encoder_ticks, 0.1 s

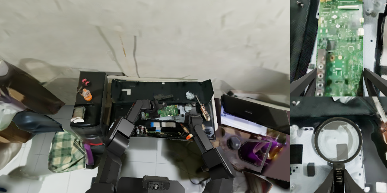R joints -35 26 41 -76 -39 -26 58, 565 -242 25, 54 0 -84, 2 -100 2, 16. L joints 54 0 -37 34 12 -56 -40, 578 -22 26, 17 -50 -85, -97 -21 -7, 71. Camera 54 39 1254, 46 3 -89, 7 -100 1
1654,2349,2511,1186,1601,1752,2708,16,2665,2045,1623,2436,2186,1409,1592,71

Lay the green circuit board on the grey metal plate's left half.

1660,2343,2514,1195,1602,1750,2707,0,2663,2055,1619,2424,2181,1415,1600,30
